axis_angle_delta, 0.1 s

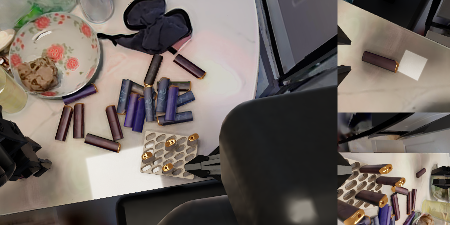R 140 45 30, 8 82 -56, 100 -9 1, 0. L 199 347 77, 1 -16 -99, 88 47 -7, 33. Camera 69 109 874, 22 -3 -97, -15 -99 0

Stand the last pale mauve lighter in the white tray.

right position: -0.2 -0.4 -0.7; rotation: -0.82 0.53 -0.22 1.3
left position: -1.1 1.6 -0.5; rotation: -0.25 -0.30 -0.92 4.5; gripper: 3.4
